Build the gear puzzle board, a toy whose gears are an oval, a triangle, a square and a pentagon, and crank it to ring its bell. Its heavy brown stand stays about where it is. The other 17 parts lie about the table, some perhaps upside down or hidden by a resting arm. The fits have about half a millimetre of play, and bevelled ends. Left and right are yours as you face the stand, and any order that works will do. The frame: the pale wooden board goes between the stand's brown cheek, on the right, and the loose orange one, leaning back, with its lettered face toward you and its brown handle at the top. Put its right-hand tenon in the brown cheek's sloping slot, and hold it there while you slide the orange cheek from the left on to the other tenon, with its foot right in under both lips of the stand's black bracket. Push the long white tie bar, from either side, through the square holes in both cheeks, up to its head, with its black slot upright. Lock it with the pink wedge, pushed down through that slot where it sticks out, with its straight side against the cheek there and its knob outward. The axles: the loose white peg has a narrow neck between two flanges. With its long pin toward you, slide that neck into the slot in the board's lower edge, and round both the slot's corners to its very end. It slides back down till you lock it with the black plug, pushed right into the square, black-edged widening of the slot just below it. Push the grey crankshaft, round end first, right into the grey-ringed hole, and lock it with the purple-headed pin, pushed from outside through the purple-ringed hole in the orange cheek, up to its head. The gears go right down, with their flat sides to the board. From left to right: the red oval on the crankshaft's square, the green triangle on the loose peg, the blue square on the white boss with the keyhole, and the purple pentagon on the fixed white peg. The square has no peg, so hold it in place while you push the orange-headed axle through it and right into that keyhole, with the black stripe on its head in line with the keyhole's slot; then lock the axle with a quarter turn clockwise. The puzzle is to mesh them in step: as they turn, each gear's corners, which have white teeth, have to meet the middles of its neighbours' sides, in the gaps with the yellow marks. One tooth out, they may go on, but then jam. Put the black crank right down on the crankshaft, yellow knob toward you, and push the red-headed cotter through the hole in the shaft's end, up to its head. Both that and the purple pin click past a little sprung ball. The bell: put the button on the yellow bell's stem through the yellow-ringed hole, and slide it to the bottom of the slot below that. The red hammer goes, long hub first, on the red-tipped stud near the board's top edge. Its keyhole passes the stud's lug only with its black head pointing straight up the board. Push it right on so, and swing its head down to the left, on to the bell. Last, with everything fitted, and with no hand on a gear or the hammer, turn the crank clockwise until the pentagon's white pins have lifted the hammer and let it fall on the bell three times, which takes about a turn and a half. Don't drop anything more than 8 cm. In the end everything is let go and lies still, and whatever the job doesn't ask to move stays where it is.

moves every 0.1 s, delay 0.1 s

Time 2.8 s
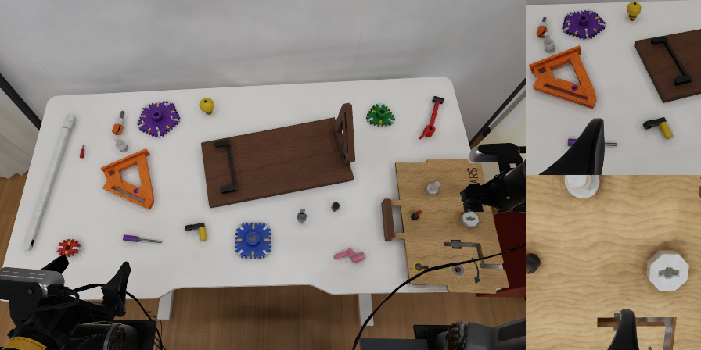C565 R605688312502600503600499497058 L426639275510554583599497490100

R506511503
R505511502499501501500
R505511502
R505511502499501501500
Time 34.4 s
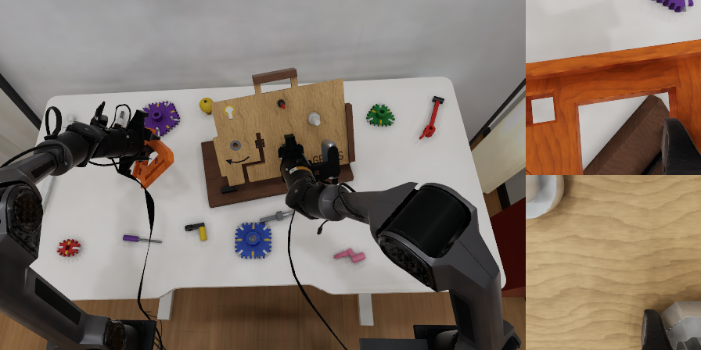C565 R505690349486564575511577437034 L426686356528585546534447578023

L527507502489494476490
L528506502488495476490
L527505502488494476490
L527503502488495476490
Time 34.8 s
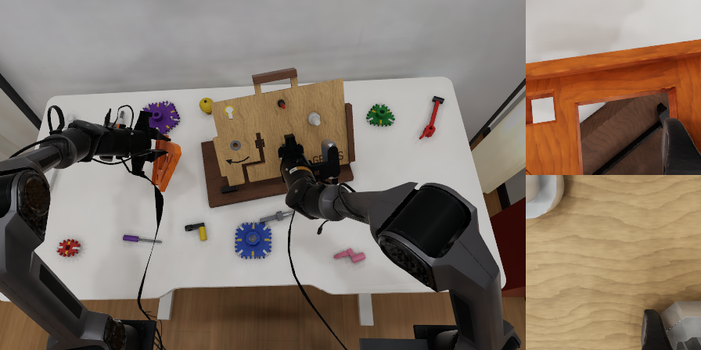C565 R505690349486564575511577437034 L432690356543582537516453587023

L527501502489495476490
L527499503489495476490
L526497503489495476490
L526495504488495475490
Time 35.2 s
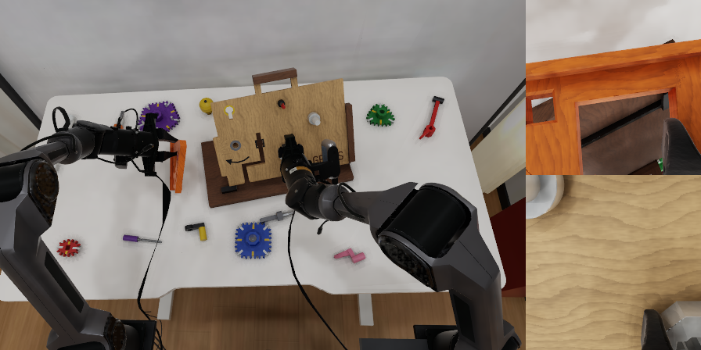C565 R505690349486564576511577437034 L438694357557576530500463593023

L525494504488495475490
L527496504489496475490
L528497504490497477490
L525496504493498481490
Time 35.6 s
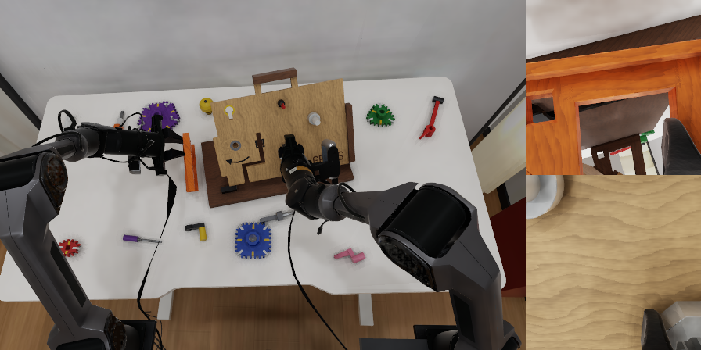C565 R505690349486564576511577437034 L444697357571566525487478597023

L521496504496499486490
L519495503499500490490
L518495503500501492490
L518495503501502493490
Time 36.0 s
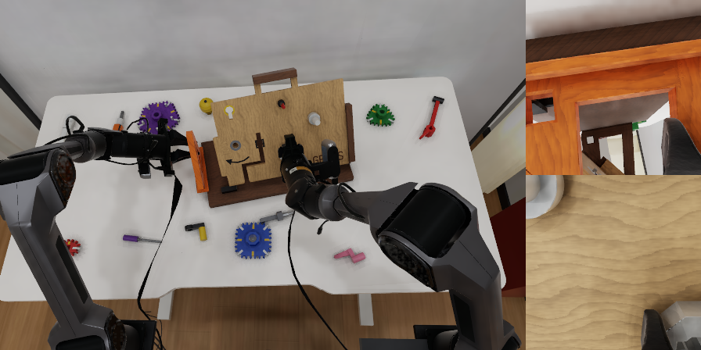C565 R505690349486564576511577437034 L446699358575562524482484597023

L517495503501502494490
L516495503501502494490
L516495503501502495490
L515495502501502495490
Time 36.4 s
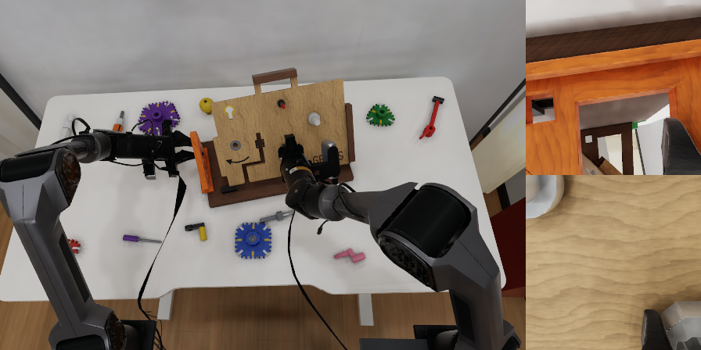C565 R505690349486564576511577437034 L449701359576560524481485597023

L513495501501503495490
L512495500501503496490
L511495500501502496490
L511495499501502496490
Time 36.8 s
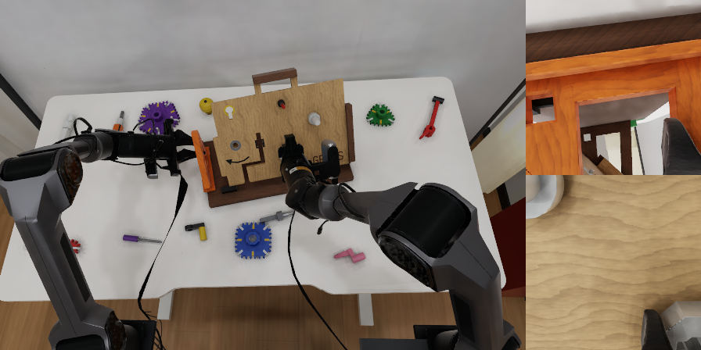C565 R505690349486564576511577437034 L449701359576560524481485597023

L511495499501502496490
L509495499501502497490
L506495499501502497490
L503495499
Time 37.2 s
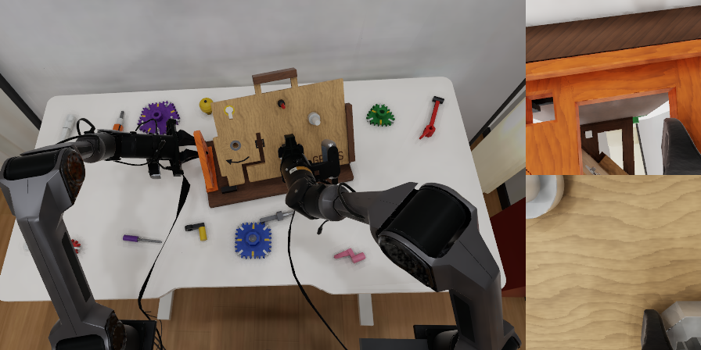C565 R505690349486564575511577437034 L452701359578558523482485597023

L501495500
L500496501
L499497502
L499498501
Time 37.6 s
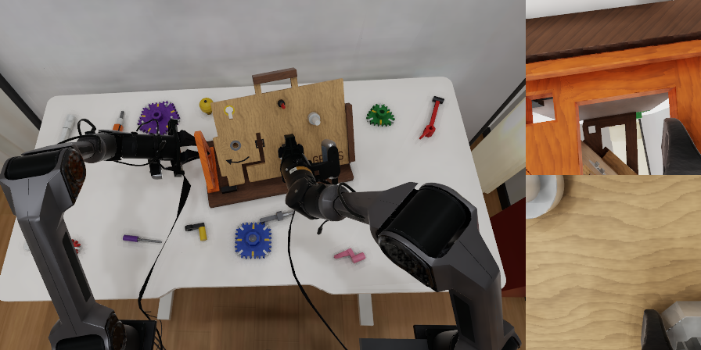C565 R505690349486564575511577437034 L452700359579557523482485597023

L499498501
L499499501
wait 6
L501500500
L502502500
L502502500
L502502499
L502502498
L502503498
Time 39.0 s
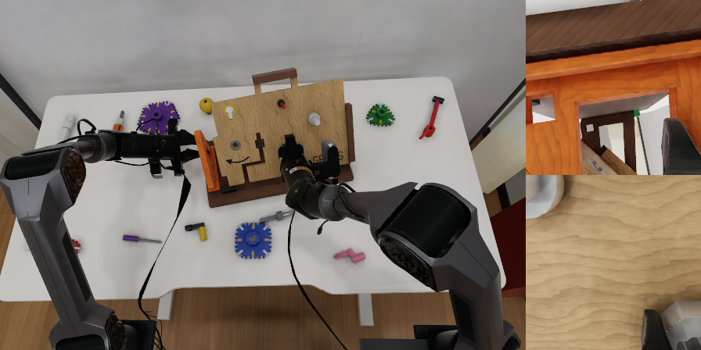C565 R505690349486564576511577437034 L453700359579556524482484597023

L502503498
L502503498
L502503498
L502503498
L501502498
L500502499
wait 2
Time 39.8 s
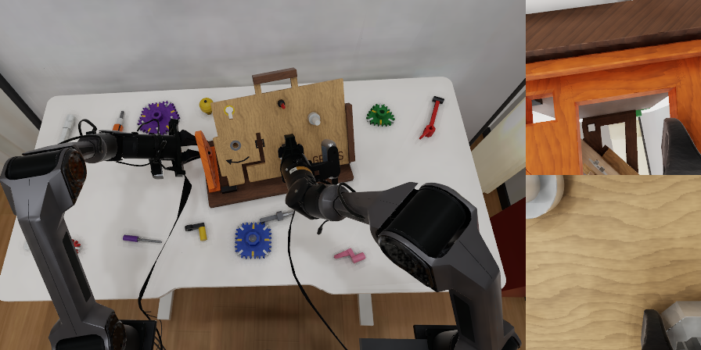C565 R505690349486564576511577437034 L453700359579556523482485597023

hold
L500502499
L500502499
L501502500
L502501500
L503501501
L504501501
L504501501
L504501501
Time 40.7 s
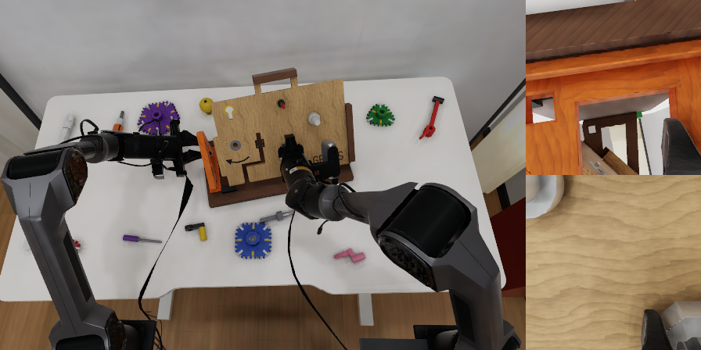C565 R505690349486564576511577437034 L454700359579557523483484597023

L503501501
L503501501
L505500501
L507500501
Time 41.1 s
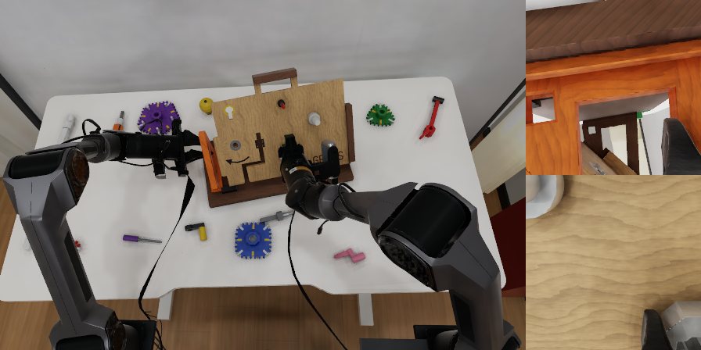C565 R505690349486564576511577437034 L455701359579557523483484597023

L506500501
L505500501
L505500500
L504499500
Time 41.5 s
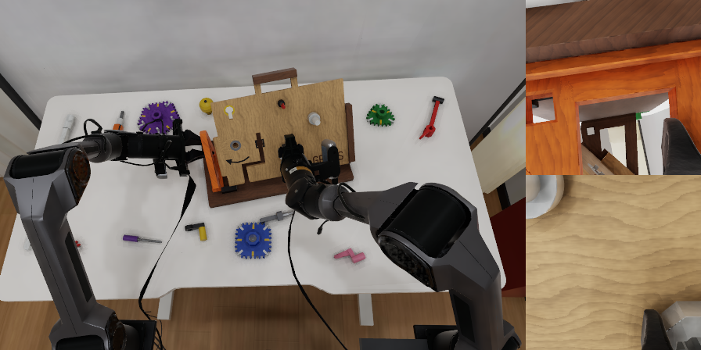C565 R505690349486564576511577437034 L455701359578557524482484597023

L504500500
L504500500
L504499500
L504499500
L503499500
L503499500
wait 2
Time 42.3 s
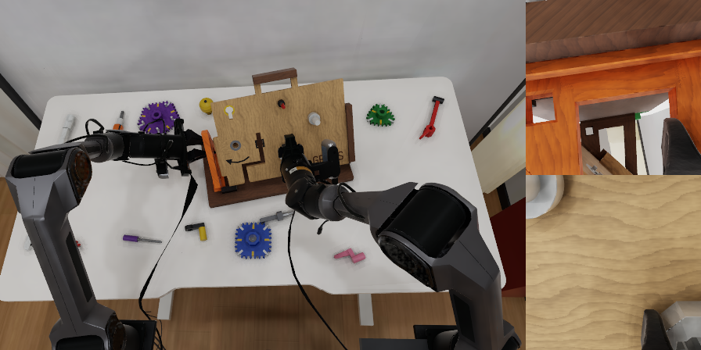C565 R505690349486564576511577437034 L456701359579557524482485597023

hold
L502499499
L504499500
L505499500499500499490
L507499500
L508499500
L508499500
L508498500
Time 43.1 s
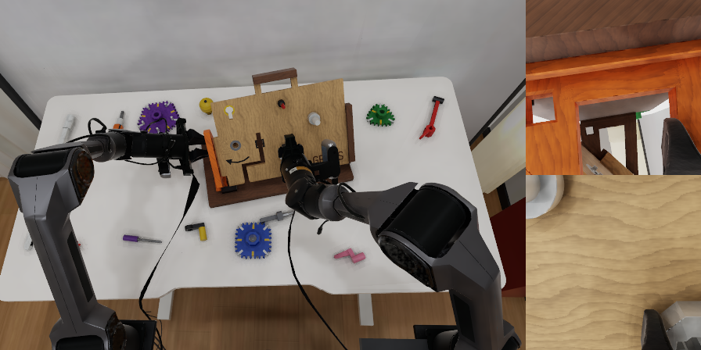C565 R505690349486564576511577437034 L458701360579557524482485597023

L508498500
L508498500
L509498500
L510498500
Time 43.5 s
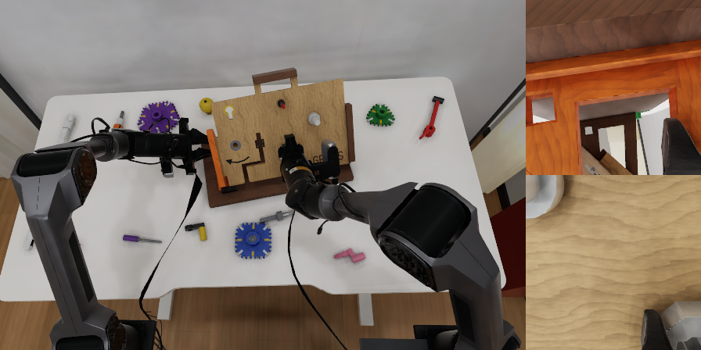C565 R505690349486564576511577437034 L459701360579557524481485597023

L511498500
L512497500500502499490
L513496499
L513496500
L512496500
L507497499
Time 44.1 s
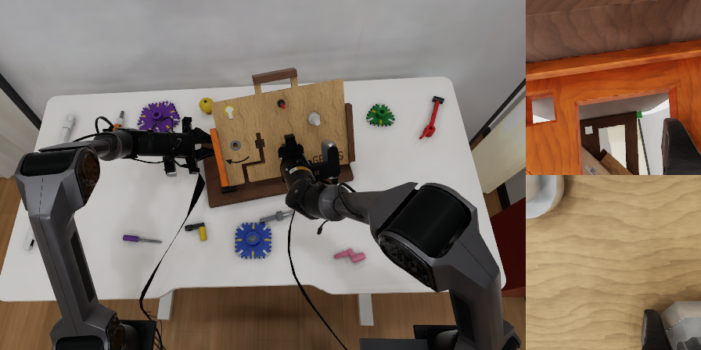C565 R505690349486564576511577437034 L461701360579557524482485597023

L506497498
L505497498
L505497498
L505497498
L505497499
L505497498
L505497498
R500500499500500501524 L505497498
R499500499500500501524 L505497498
R499500498500500501520 L505497498
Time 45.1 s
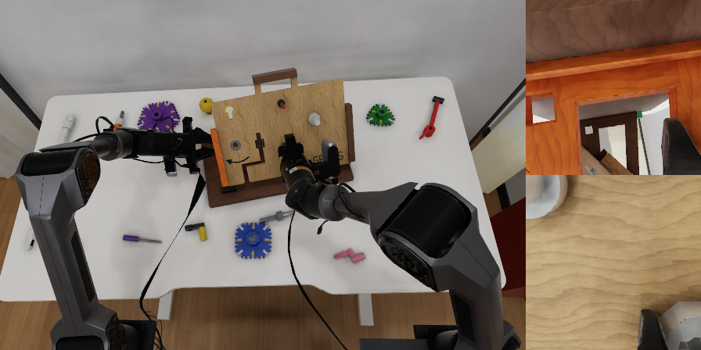C565 R505688350486562577512579439054 L461701360579557524482485597023

R499505492497499501500 L505497498
R499506492497499501500 L505497499
R499507492497499501500 L505497498
R499507492496500501500 L505497498
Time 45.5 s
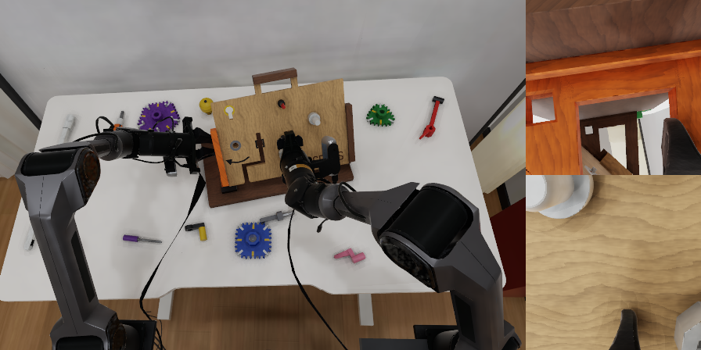C565 R505688351486561578511579440057 L461701360579557524482485597023

R499507492496500501500 L505497498
R499507492497499500500 L505497498
R499507492497499501500 L505497498
R499507493497500501500 L505497498
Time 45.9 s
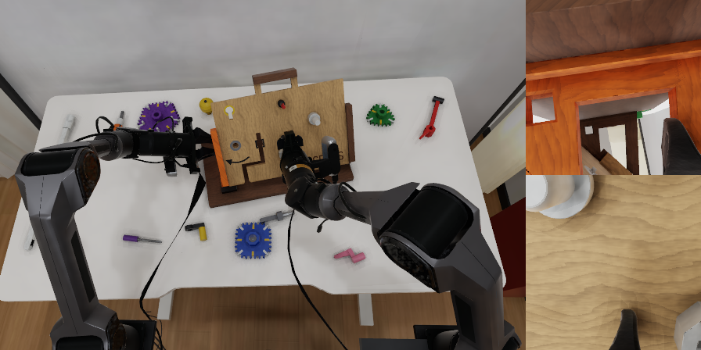C565 R505688350486561578511579440057 L461701360579557524482485597023

R499507494497500500500 L505497499
R499507495 L505497499
R500506495 L505497498
R499506496 L505497498
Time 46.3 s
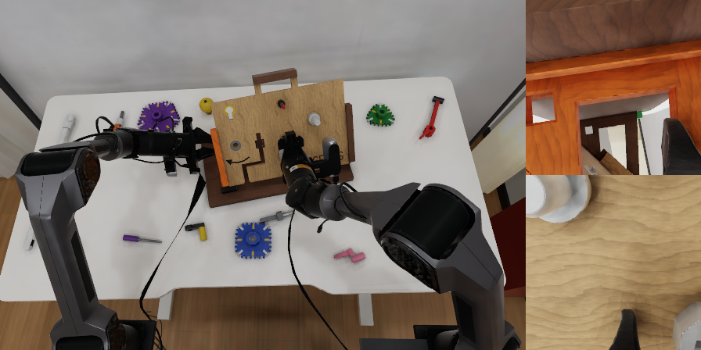C565 R505688350486562577510579439057 L461701360579557524482485597023

R499505496 L505497498
R500503498 L505497499
R500503499 L505497498
R501502499 L505497498
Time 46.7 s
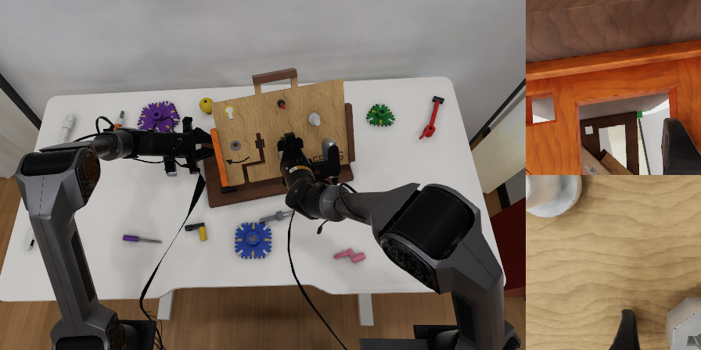C565 R505688349486563577511578438057 L461701360579557524482485597023

L505497498
L505497498
L505497498
L502499499
L499500499500500500490
hold
L498500499500500500514
L497501499500500500514
L497501499500500500511
